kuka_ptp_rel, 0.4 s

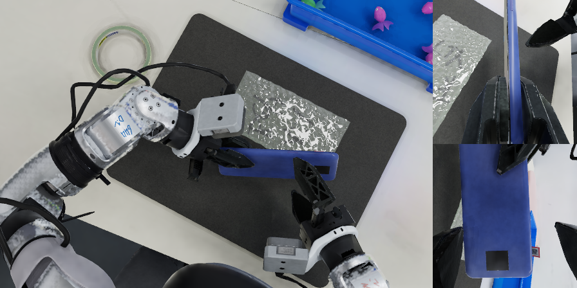R joints -28 -61 55 -32 -34 10 4, 247 -19 114, 55 75 -37, 32 22 92, 83. L joints -26 44 -13 -14 -31 49 -55, 247 55 96, 15 -84 -52, -89 -35 31, 9. Camera 98 25 990, 16 8 -98, 46 -89 0

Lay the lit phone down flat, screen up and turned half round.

R: PTP_REL {A1 -19.24, A2 5.44, A3 -9.89, A4 -9.29, A5 25.39, A6 31.46, A7 34.03}
R: GRIP(83.2)
L: PTP_REL {A1 -4.30, A2 4.25, A3 -7.47, A4 14.86, A5 13.15, A6 -29.00, A7 -13.43}
L: GRIP(0.0)
